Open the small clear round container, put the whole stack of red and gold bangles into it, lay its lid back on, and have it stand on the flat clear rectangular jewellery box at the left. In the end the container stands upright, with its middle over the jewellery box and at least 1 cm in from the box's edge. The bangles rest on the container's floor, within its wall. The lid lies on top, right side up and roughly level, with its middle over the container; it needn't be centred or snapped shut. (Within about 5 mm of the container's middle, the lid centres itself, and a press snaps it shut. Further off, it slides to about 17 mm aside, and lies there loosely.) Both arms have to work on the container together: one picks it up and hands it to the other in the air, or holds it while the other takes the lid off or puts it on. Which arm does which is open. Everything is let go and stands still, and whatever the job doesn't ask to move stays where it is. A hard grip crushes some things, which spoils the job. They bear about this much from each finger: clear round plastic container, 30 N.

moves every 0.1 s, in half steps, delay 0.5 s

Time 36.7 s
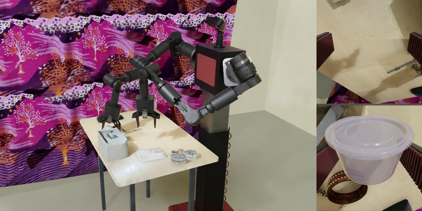C520 R416719708477595523404474510069e477625758 L480689660503594535400500510087e537648600

R555498519444492497500
R557500518446492498500
R557500514446492498500
R560500511444492497500
R558502504444494497500
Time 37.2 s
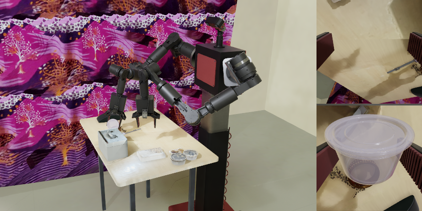C520 R426709708478597502403478512069e474643777 L480689660503594535400500510087e537648600

R556504497444494495500
R564506482444494495500 L493504519
R569508472444496495500 L484508539
R579514451445496493500e629518562 L473514571
R581518438446498491500e613510536 L463518593
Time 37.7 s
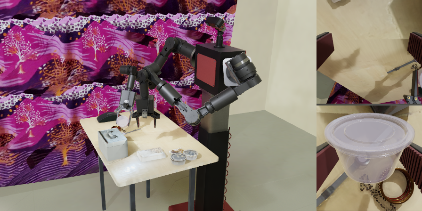C520 R441707709482586452402487513069e487668815 L480689660503594535400500510087e537648600

R576526436446498490500 L463520599
R566532439448496490500 L465520594
R542546460470500489500 L477524572
R523554476489504488500 L486530552
R508542490 L492538535
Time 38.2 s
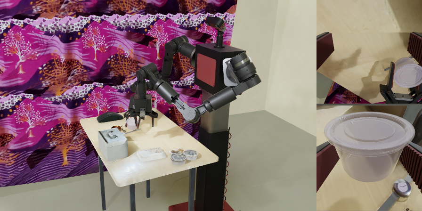C520 R457707699487551415401493511069e517677837 L476691670503593536400500509087e534646606

R502530494 L499542527e501498504
R501514498 L502536518e499498496
L501534509
L501520504
L501506503
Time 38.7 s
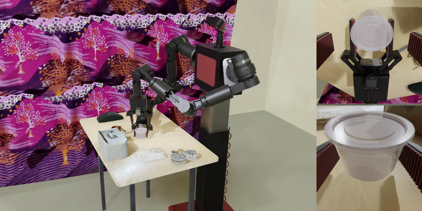C520 R469718689491527404400500509068e533679833 L469698688503593536400500509087e530642618

hold
hold
hold
L502520505
L502538511
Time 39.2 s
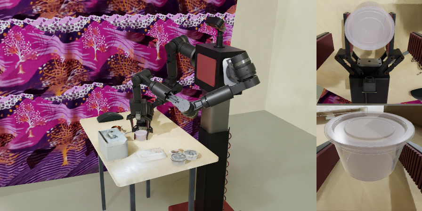C520 R469721689491527404400500510068e534679831 L469705692503593536400500509087e531643619

L504544512
L504540512
L504536512498500499495e501498498
L502532511498500499495e498494495
L501518504500500500495
L500506500500500500495
L498500499500500500495
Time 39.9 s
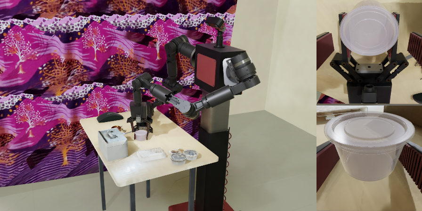C520 R469721689491527404400500510068e534679831 L469712694503593536400500509087e532644620

L500500500500500500495
L501500498500500500495
L500500500500500500495
L500500500500500500495
L500500500500500500495
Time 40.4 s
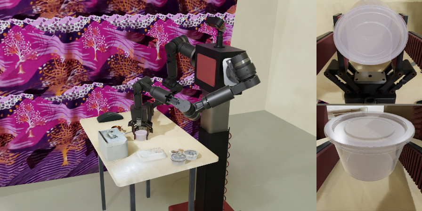C520 R469721689491527404400500510068e534679831 L469717696503594535400500509079e532644620

L500500500500500500495
L500500500500500500495
L500500500500500500508
hold
hold
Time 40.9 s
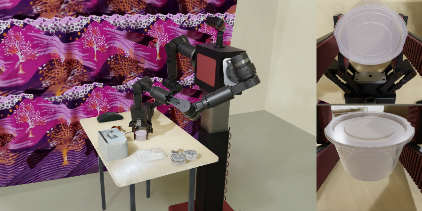C520 R469721689491527404400500510068e534679831 L469717696503594535400500509072e532644620

hold
L500488500
L500478500
L498474499
L500472500
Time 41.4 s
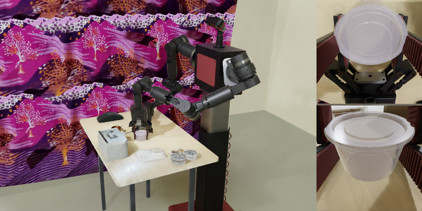C520 R469721689491527404400500510068e534679831 L469717696503594535400500509072e532644620

L500460494e486480480
L497450484e484474473
L495454479
L496460486
L498480493
L499494497
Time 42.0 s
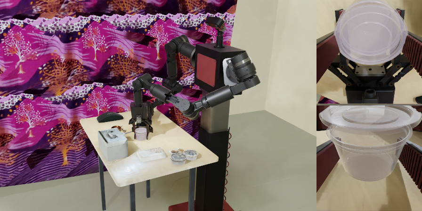C520 R469719688491526404400500509068e534679831 L470712696503594535400500510072e531642619

hold
hold
R498502499500500500518
R500502500500500500518
R504488525500500500515
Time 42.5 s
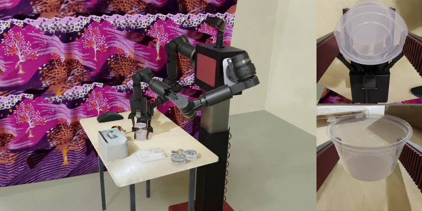C520 R469719688491526404400500509068e534679831 L469703692503594535400500510072e528638616

R507472547500500500505
R498462571506498500500
R489456585513498500500
R463466574538498501500
R444476557560498498500
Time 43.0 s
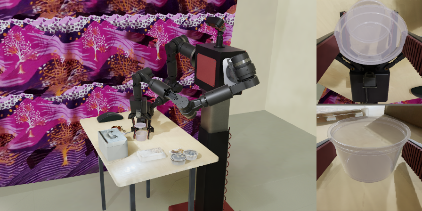C520 R469720689491526404400501509082e533679832 L469703692503594535400500510072e528638616

R417474549573494505469
R395474552578496507469e275454435
R383466548576496508462e279434392
R395462539571496504481
R405464534568498501483
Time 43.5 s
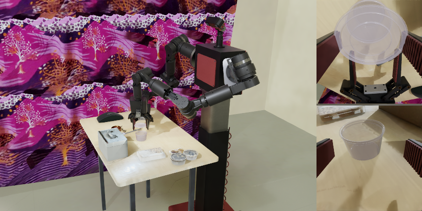C520 R467712705494541409401507510084e524673846 L469703692503594535400500510072e528638616

R410464534566498498487
R421472531563498497477
R431480527561500496489
R454508516539500497492
R473530505518500498500
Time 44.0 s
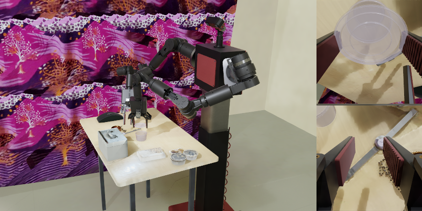C520 R445707718497588453401502510036e477659829 L469703692503594535400500510072e528638616

R488544504507502498500
R497542501
R500524500
R501510503
hold
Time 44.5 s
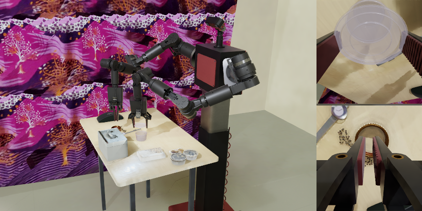C520 R428705725500600498400500509010e459636797 L469703692503594535400500510072e528638616

hold
hold
R499512502 L507498481
R501526504 L513496462
R502534505 L523494430
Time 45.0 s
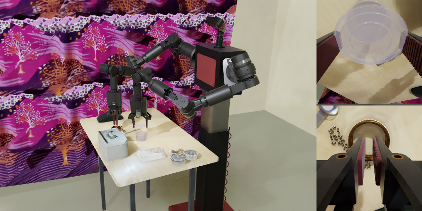C520 R427712726500600501401500511010e460638796 L469703692503594535400500510072e529639615

R503534503 L531490407
R502530501 L535490394
R500528500 L536492392
R500516500500500500529 L531494405
R502506501500500500529 L526494420
R500500500500500500521 L516496448
R500500500500500500510 L510498465
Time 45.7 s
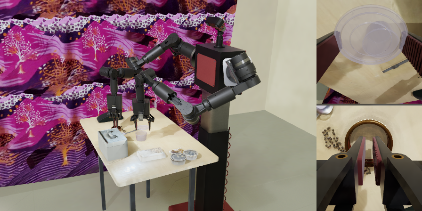C520 R427718727500600500401500510010e461640797 L474701677503594535401500510072e533642604

R500500500500500500510 L505498485
R500500500500500500510 L502500494
R500502500500500500510
R500500500500500500510
R500500500500500500510
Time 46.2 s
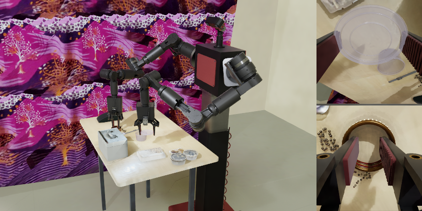C520 R427721727500600500401500510028e462641797 L481699658503594535400500509072e540646589

R500500500500500500510
R500478500500500500510
R502454501500500500510
R514424490500500500510
R525404477500498500510
R555426452497498501510
R580458435497500501511
R594478425500496500510
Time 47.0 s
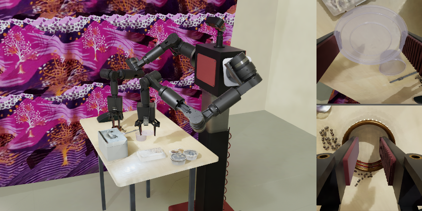C520 R428719727501600501401500510028e462640796 L481699657503594535400500509072e541646588

R597486424500496500510
R598486422500498500511
R599486425500498500511
R588488431500498500511
R578494441500498500511
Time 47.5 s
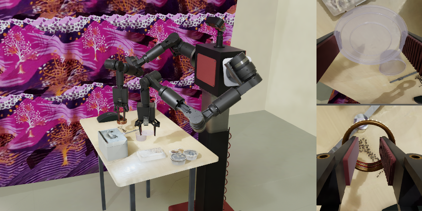C520 R440703717500600500401500511027e463637789 L481699657503594535400500509072e541646588

R555510460500498500511
R535522472500498500511
R517530487500500500511
R508530496500500500511
R502518501500500500511
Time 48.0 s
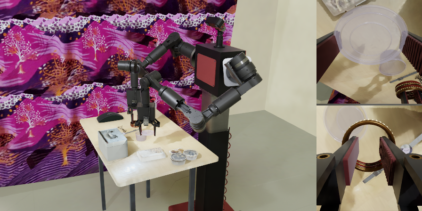C520 R463700699500600501401500511027e471637773 L481699657503594535400500509072e541646588

R500506500500500500511
R500500500500500500511
R500500500500500500511
R500500500500500500511
R503510492500500500511
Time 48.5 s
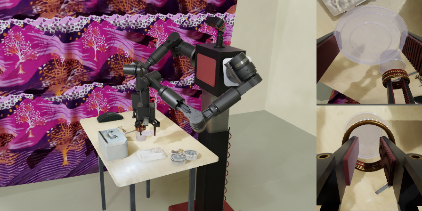C520 R469705694500600501400500510027e476639769 L481699657503594535400500509072e541646588

R505520487500500500511
R505514491500500500510
R503504497500500500511
R500500500500500500511
R500500500500500500511
R500500500500500500511
R500510500500500500511
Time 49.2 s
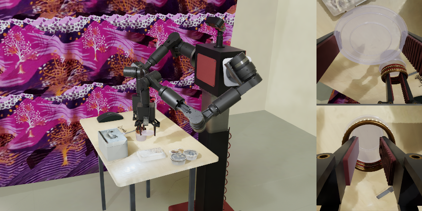C520 R470708693500600501401500510027e477640769 L481699657503594535400500509072e541646588

R498522499500500500510
R499528502500500500511
R499530502500500500511
R502538501501500498511
R502542501501500498511
R502536501500500500511
R500530500500500500511
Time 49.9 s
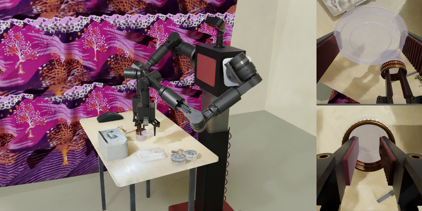C520 R470711693499600500401499510027e478641769 L481699657503594535400500509072e541646588

R500516500500500500496
R499506502
R500500500
R500500500
hold
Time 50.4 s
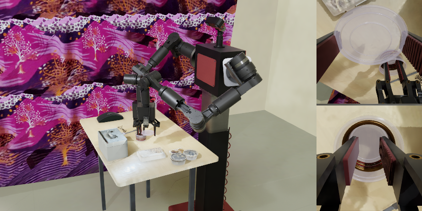C520 R470720693500600500400500510027e479644770 L481699657503594535400500509072e541646588

hold
hold
hold
hold
hold
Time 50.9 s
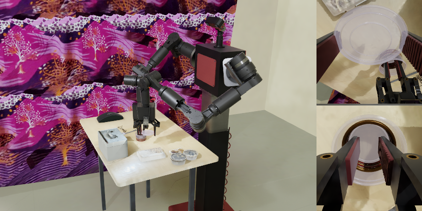C520 R470721693500600501400500510025e479644770 L481699657503594535400500509072e541646588

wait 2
R500498500500500500490
R500498500500500500490
R500476500500500500493
R500456500
R498430499
R497412501
R484412534
R469420570
R454448600 L493502521499500497500
R449470614 L485504541499500496500
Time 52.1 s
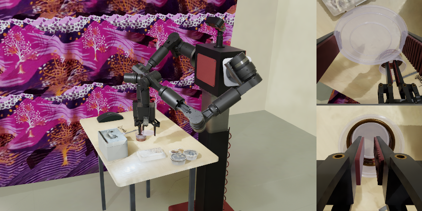C520 R470715693500600501400500510013e478643770 L481699657503594535400500509072e541646588

R447482621 L475506578499502491500
R447482619 L466508602498500487500
R454484605 L463508616498500487500
R462486590 L462508618498502487500
R474490561 L466510607500502487500
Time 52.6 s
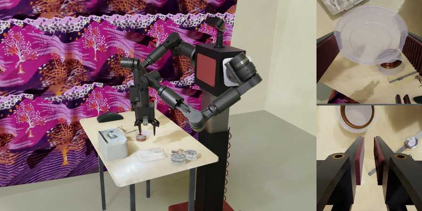C520 R464697707500600500400500509013e470640779 L480699659504594535400501509072e539645591

R482494538 L471512594500500489500
R492498516 L482522562498500493500
R498500506 L490530539
L496536518
L500534506
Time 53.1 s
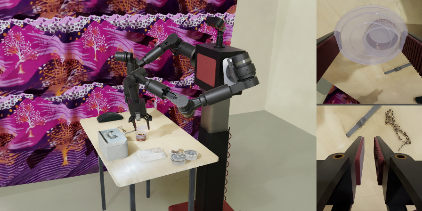C520 R453693733500600500400500510013e462642800 L472702684515593534401512510072e527634614

L501520503
L500506500
hold
hold
hold
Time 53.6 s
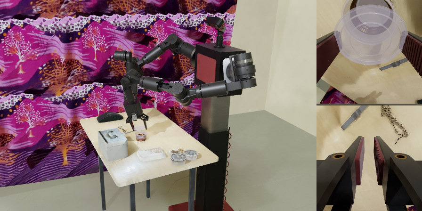C520 R452692736500600500400500510013e461642803 L468709696519592534402516510072e523626632

L500504494
L500508487
L500512489
L499516496
L504512499
L509508499
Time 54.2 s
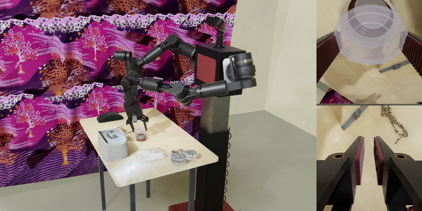C520 R452692736500600500400500510013e461642803 L468711696519592533402517510072e523626632

L513504498
L514502496
L510508497501500504500e507520462
L503512499500500511500e512528449
L500510494499500508500
